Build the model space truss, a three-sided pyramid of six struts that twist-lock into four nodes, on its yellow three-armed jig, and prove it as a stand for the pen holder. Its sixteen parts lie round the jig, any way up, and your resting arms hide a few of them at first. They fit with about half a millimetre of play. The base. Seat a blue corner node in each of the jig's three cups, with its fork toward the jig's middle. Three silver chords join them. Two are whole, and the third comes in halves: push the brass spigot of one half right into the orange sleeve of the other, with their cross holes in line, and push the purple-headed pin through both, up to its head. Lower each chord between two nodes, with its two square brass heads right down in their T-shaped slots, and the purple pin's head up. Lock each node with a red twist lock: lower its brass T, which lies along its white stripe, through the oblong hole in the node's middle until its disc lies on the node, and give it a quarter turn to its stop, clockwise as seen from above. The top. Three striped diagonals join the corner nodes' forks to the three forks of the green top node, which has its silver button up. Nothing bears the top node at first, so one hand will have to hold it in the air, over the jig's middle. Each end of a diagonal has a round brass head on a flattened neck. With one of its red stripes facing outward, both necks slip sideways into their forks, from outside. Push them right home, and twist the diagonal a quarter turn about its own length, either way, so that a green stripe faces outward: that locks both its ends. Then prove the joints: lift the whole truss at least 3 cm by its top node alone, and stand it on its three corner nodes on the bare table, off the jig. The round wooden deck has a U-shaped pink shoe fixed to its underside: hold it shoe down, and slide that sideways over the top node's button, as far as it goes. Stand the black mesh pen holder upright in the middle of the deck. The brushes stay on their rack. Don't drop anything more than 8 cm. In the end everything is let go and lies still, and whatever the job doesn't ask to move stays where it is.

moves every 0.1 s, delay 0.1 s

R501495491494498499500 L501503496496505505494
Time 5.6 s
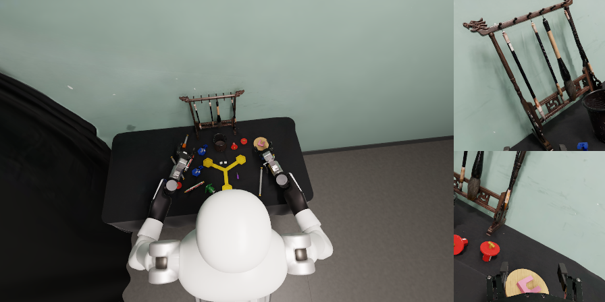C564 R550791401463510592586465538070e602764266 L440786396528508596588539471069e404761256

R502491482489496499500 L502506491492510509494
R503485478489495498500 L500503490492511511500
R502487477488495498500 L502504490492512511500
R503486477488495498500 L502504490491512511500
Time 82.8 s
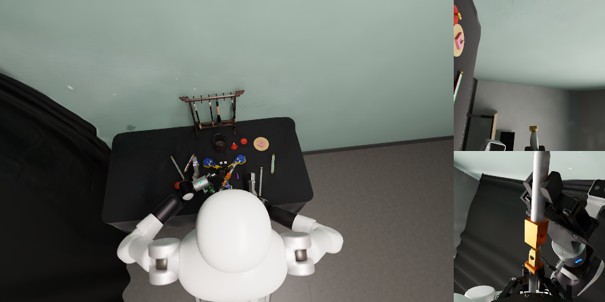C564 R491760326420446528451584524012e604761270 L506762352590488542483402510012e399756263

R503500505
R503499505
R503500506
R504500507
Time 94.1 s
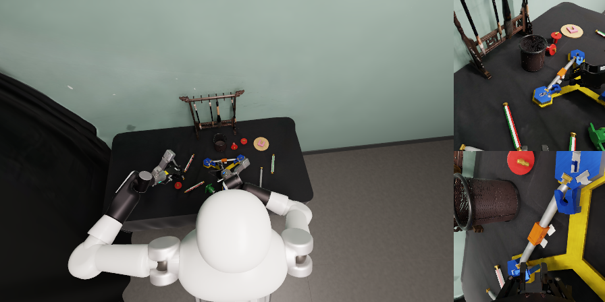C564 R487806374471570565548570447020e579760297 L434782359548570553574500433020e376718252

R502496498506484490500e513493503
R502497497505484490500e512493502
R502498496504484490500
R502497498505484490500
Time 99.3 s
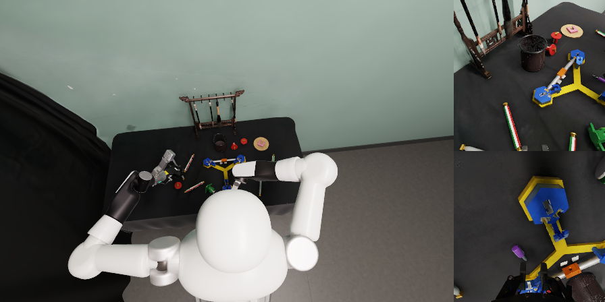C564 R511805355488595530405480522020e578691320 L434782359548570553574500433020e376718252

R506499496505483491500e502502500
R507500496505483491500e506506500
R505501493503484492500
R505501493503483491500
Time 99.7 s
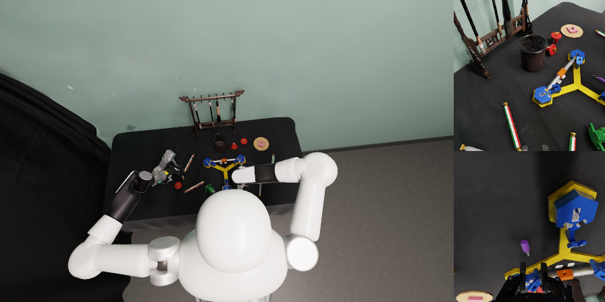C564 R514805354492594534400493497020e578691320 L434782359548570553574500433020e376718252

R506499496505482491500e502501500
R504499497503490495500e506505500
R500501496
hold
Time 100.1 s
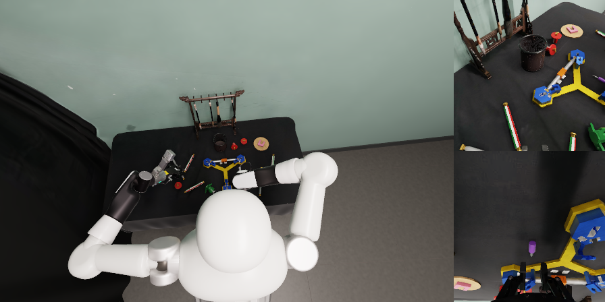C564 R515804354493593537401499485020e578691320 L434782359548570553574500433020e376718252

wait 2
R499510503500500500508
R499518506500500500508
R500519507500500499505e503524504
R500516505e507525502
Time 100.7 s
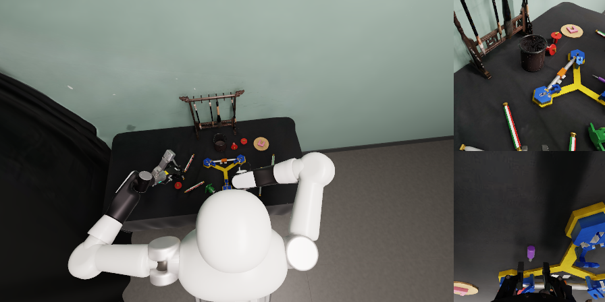C564 R514810356494593537401500484027e577695321 L434782359548570553574500433020e376718252

R499514503
R499509503
R499506503
R499506503e506514499
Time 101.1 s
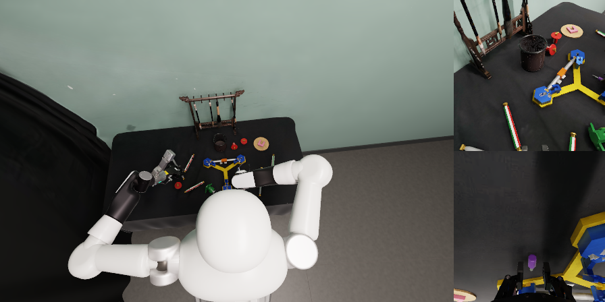C564 R514813357494593537401499485027e578701322 L434782359548570553574500433020e376718252

R500507503e508516499
R500508502
R500507503
R499504503
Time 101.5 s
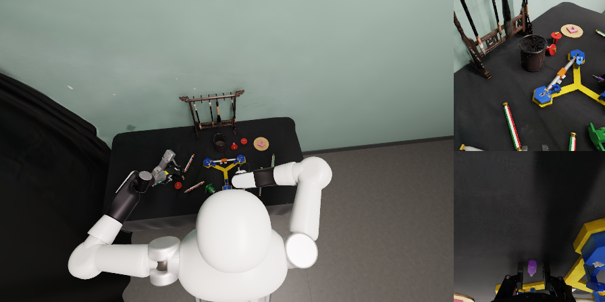C564 R514816358494593537401500485027e579705322 L434782359548570553574500433020e376718252

R499502501
Re504505499
Re504504499
hold
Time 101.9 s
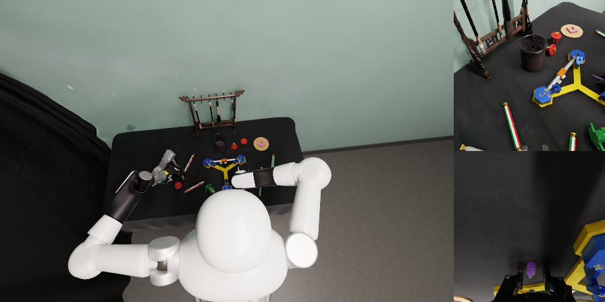C564 R514817358494593537401500485027e579706322 L434782359548570553574500433020e376718252

hold
hold
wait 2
R500500500500500500472 L498500502498494500508
R500500500500500500472 L496500505497487500508
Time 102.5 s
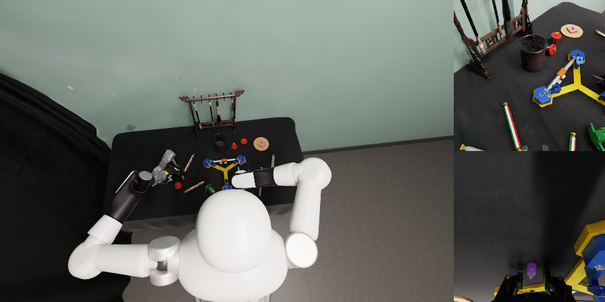C564 R514817358494593537401500485016e579706322 L433782360545571554577499436022e376718252

R501500500500500500484 L497498505497485500505
R501500500500500500489 L498499504497485500500
R499485501498501502489 L499499504497486500500
R498470501497502503489e515490495 L500500503497488500500
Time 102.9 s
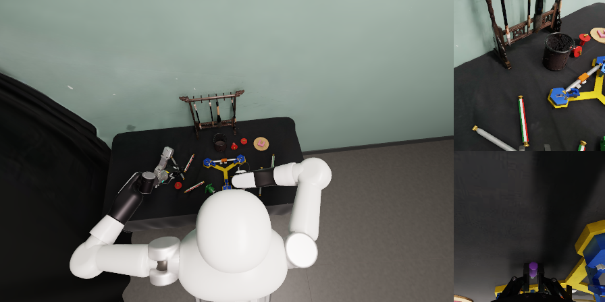C564 R514813358493594535401498486011e581705321 L431782362530575559591497458027e377721253

R498471504499503503490e514491495 L500499503498492500500
R496485504495507506490 L500499503498490499500
R495493506491510509490 L497498505497486500500
R495493511491512511490 L499499504497486500500
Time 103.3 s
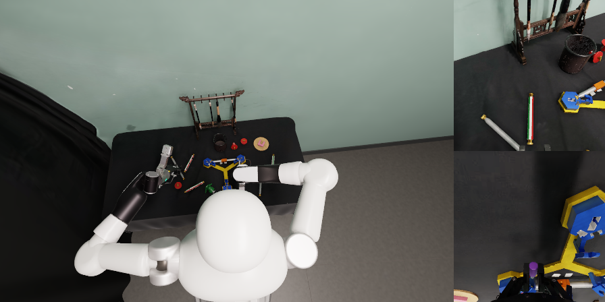C564 R512807359489595528401490495011e585704320 L429783363520577560596496473027e378724255

R495495509491512511490 L500498506498486499500
R494496509490512511490 L499499506497485499500
R494496509490513511490 L499499506497485500500
R495496509490513511490 L499500507498485500500
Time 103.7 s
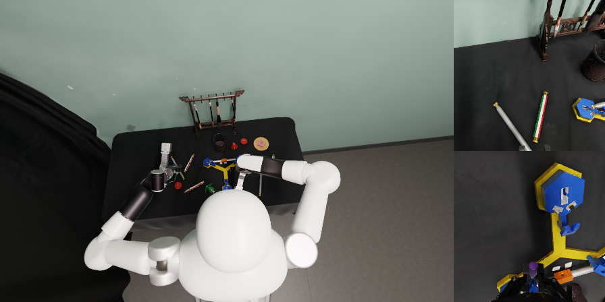C564 R509805363476596515405473518011e588707319 L427783364504580559600496499027e382732260

R495496508490512511490 L498502507498485499500
R495496509490512510490 L498506505497485499500
R494496509490512510490 L498508506497485500500
R494496509490512511490 L499513506497485500500
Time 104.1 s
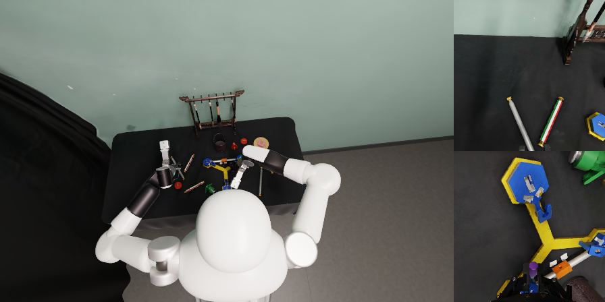C564 R506803366463593506415464539011e590711318 L424786366490583555597497522027e387739266

R495497509490513511490 L499516505497485499500
R495497509490513510490 L499526505496485499500e512507517
R495496508490512510490 L498533505496485499500e513506517
R495496508491511510490 L497535505496486501500
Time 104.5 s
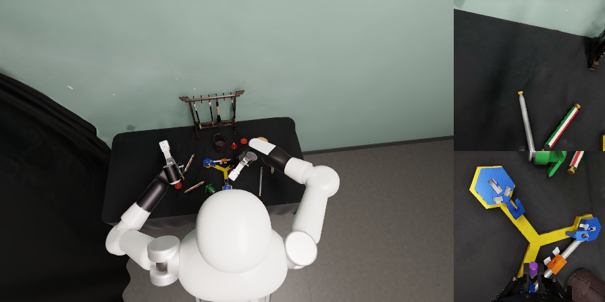C564 R504801368452587500428460557011e590714318 L423795368480585548591498542027e392744271

R496497508491511510490 L498535504497486500500
R497499505494508506490 L501525502498491499500
R497499505493508507490 L501511500498497500500e500495507
R494496506491511510490 L500502500e495489507
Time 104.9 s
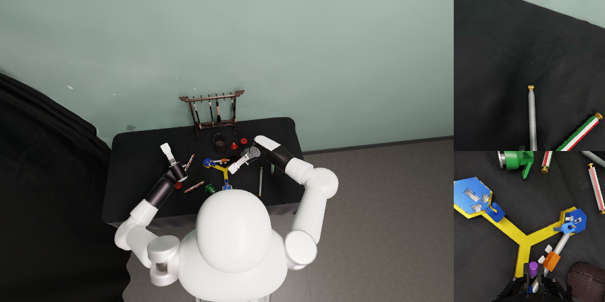C564 R502799371440580497444460572011e590719317 L423805369474587542585499553027e396746276

R496497509490512510490 L497497503
R495497508490512510490 L499499502
R494498508490512510490
R494498507489512511490 Le495490504
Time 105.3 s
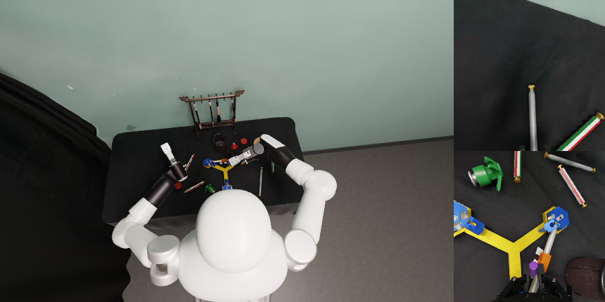C564 R499798374429571498461464585011e590723316 L422805369473587542585500553027e395744277

R494498508489512511490 Le494488505
R494499508490512510490 L496498501
R494499507490512510490
R494499508490512511490e499518494
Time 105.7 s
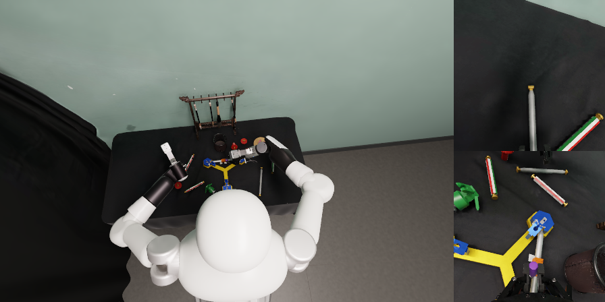C564 R497796378418557502485475596011e590729314 L422805369474587542585500553027e394741278

R494500508490512511490e498519494 Le495488504
R493501507489512511490 Le494487505
R493501507489512511490 L498498501
R494501508489512511490
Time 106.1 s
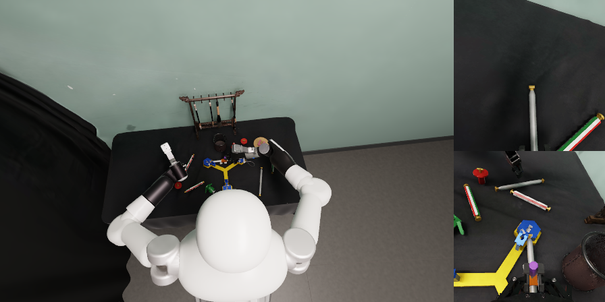C564 R494796382411544509505490599011e589735312 L422805369473587542585500553027e393739279

R496505505493508507490
R497508502496505504490 Le496488505
R497507502497503503490 Le495487505
R498507502497503503490 L498498501
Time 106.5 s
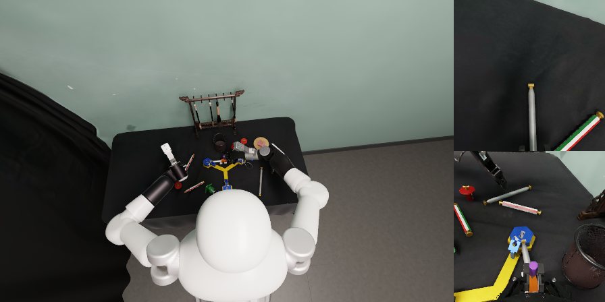C564 R493798383409540513512496599011e588738311 L422805369473587542585500553027e392738280

R497506502497503503490
R498506501498503502490
R498503500
Le497491503
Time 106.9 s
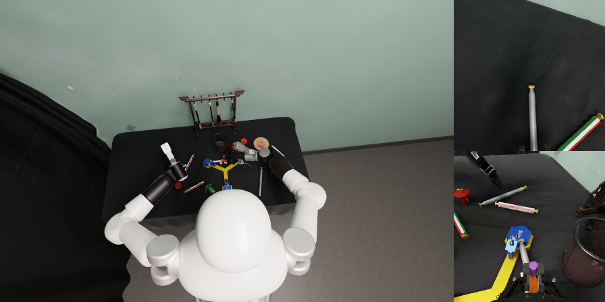C564 R493800383409538515516500599011e586740311 L422805369474587542585500553027e392736280

Le498492503
hold
hold
hold
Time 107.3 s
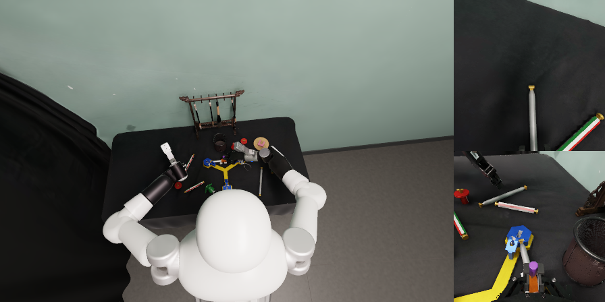C564 R492800383409538515516500599011e587740310 L422805369474587542585500553027e391735281

hold
hold
hold
hold
hold
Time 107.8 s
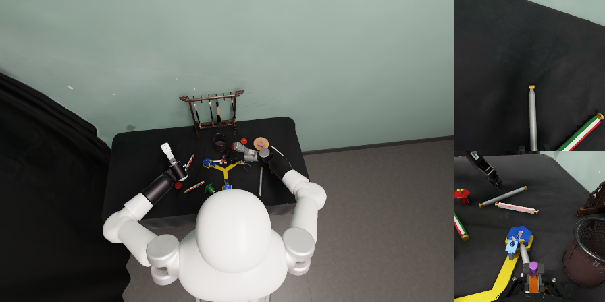C564 R492800383408537514515500599011e586741311 L422805369474587542585500553027e391735281

R501501500500498500490
R502501500501496500490
R501504502
R500507501
R500506499
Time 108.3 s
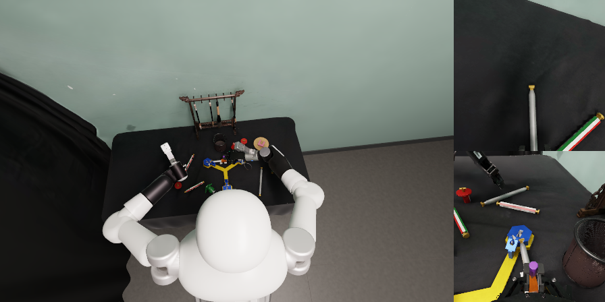C564 R493801384408537513514499599011e584741311 L422805369474587542585500553027e391735281

R501507498
R501508499
R500509498
R500509498
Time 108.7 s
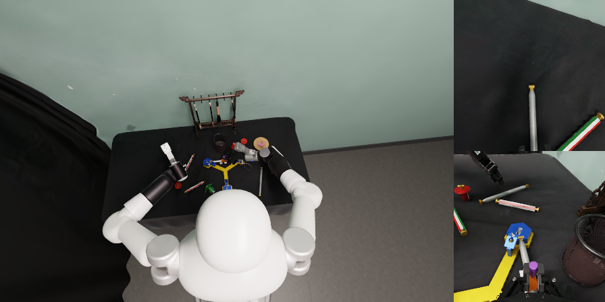C564 R493803384408536513513498599011e582742311 L422805369474587542585500553027e391735281

R501507498
R501506498
R502506497
R502506497
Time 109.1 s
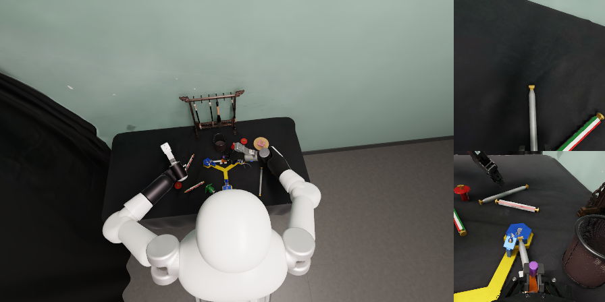C564 R492803384408536513513498599011e582742311 L422805369474587542585500553027e391735281

R502506497
R502506497
R502506497
R502506497
R502506497
R502506497
R502506497
R502506497
R502506497
R502506496
R503507495
R502507495
R501507496
R501507497
R501507498
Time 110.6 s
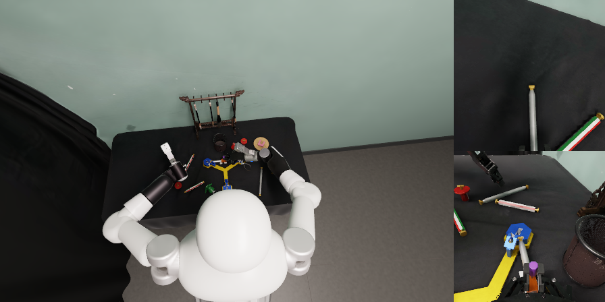C564 R492803384408536513513498599011e582742311 L422805369474587542585500553027e391735281

R502507497
R503507497
R503507496
R503507495
R503507496
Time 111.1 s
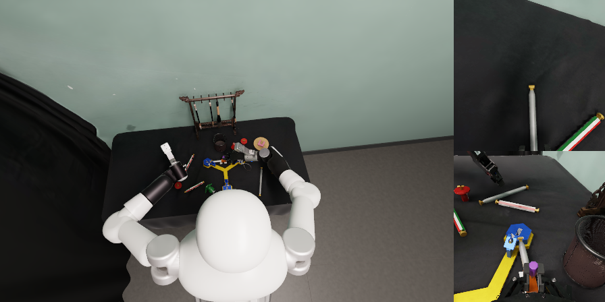C564 R492803384408536513514498599011e582742311 L422805369474587542585500553027e391735281

R502507497
R502507497
R502507497
R502507497
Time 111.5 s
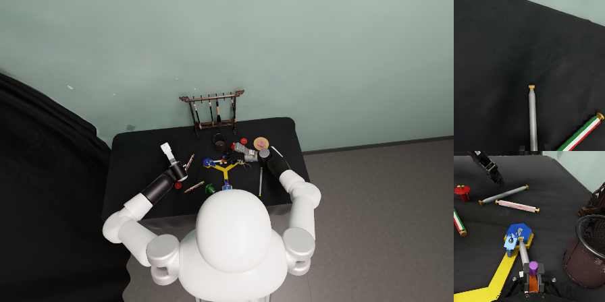C564 R492803384407536513513498599011e582742311 L422805369474587542585500553027e391735281

R502507497
R502507497
R502507497
R502507497
R502507497
R502507497
R502507497
R502507497
R502507497
R502507497
R503507496
R504507495
R502507495
R500507496
R500507497
R500507499
R502507499
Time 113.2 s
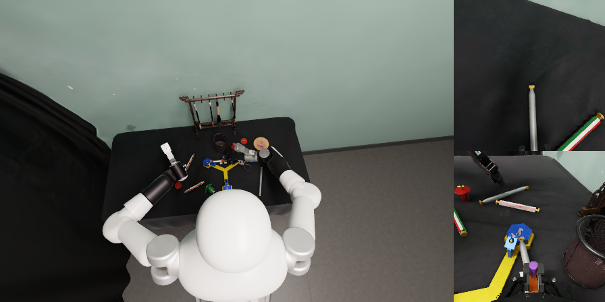C564 R492803384407536513513498599011e582742311 L422805369474587542585500553027e391735281

R505507498
R505507496
R505507495
R503507496
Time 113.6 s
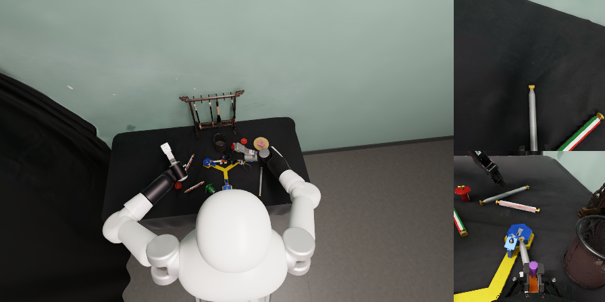C564 R492803384407536513513498599011e582742311 L422805369474587542585500553027e391735281

R502507498
R502507498
R502507498
R502507498
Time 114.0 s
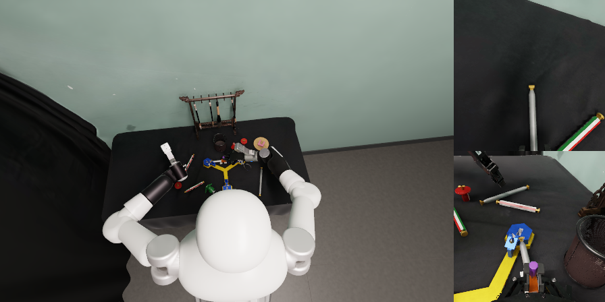C564 R492803384407536513513498599011e582742311 L422805369474587542585500553027e391735281

R502507498
R502507497
R503507497
R503507497
R502507497
R502507497
R503507497
R503507497
R502507497
R502507497
R503505497
R503504497
R503503497
R502502498
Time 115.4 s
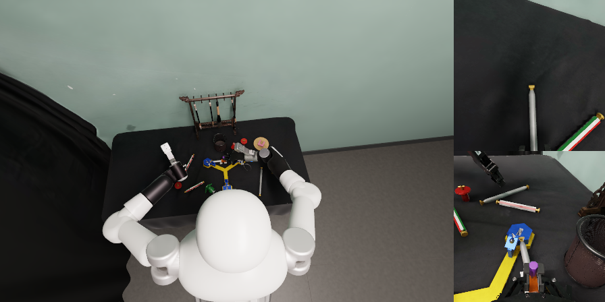C564 R492803383408536513513499599011e582742311 L422805369474587542585500553027e391735281

R502501499
R502499499
R502500499
hold
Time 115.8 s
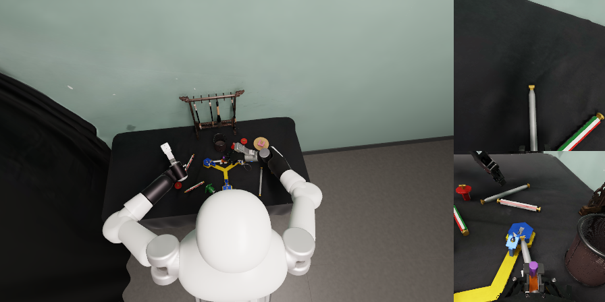C564 R493803383408537513513499599011e583742311 L422805369474587542585500553027e391735281

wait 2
R500498500
R500497501500502500490
R500500501
R500503499
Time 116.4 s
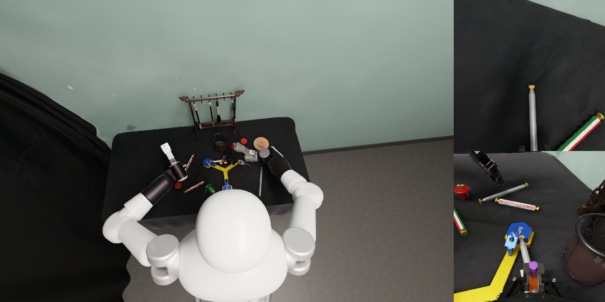C564 R493803383408537514515499599011e584742311 L422805369474587542585500553027e391735281

R500505499
R500507500
R500507499
R501507498
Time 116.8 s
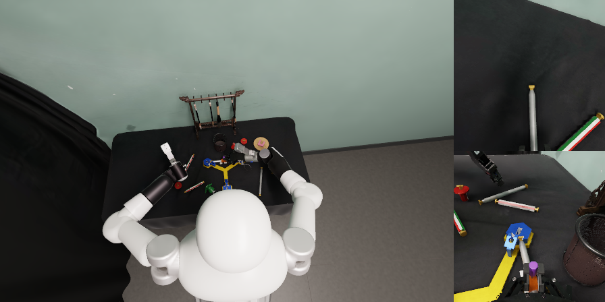C564 R492803384408536514515498599011e583742311 L422805369474587542585500553027e391735281

R502507498
R502507498
R502507498
R502507498
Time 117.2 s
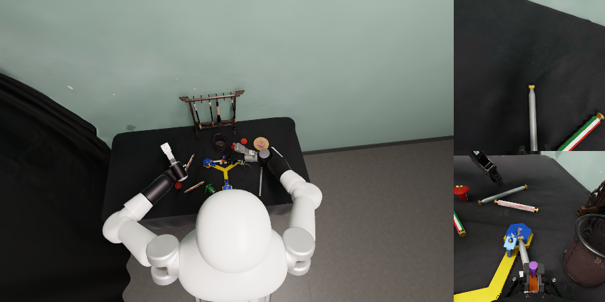C564 R492803384408536515515498599011e583742311 L422805369474587542585500553027e391735281

R502507498
R502507498
R502507497
R502507497
R502507497
R502507498
R502507498
R502507497
R502507496
R502507496
R501507496
R501507497
R501507498
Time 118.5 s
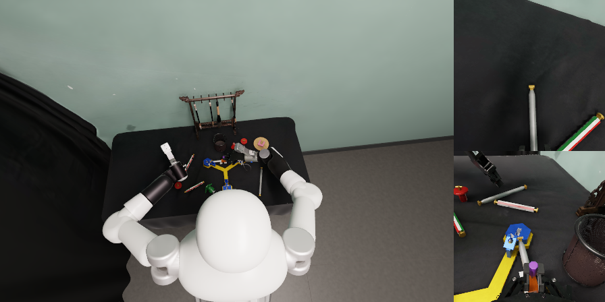C564 R492803384408536515515498599011e583742311 L422805369474587542585500553027e391735281

R502507498
R503507498
R503507497
R503507496
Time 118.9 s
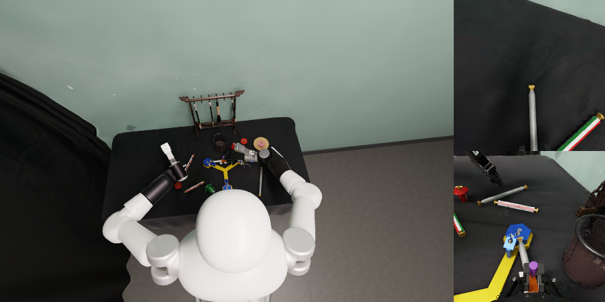C564 R492803384408536515515498599011e583742311 L422805369474587542585500553027e391735281

R502507497
R502507497
R502507497
R502507497
R502507497
R502507497
R502507497
R502507497
R502507497
R502507497
R502507497
R502507497
R502507497
R502507497
R502507497
R502507497
R503507496
R502507496
R500507496
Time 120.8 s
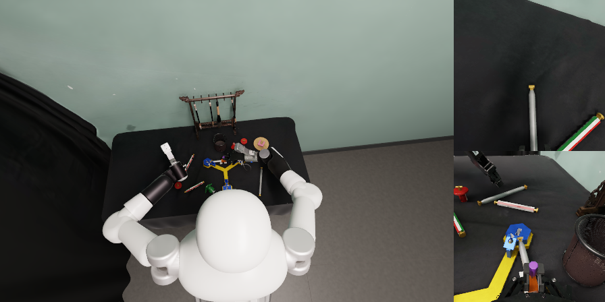C564 R492803384408536515515498599011e583742311 L422805369474587542585500553027e391735281

R500507497
R500507499
R502507499
R504507498
R504507496
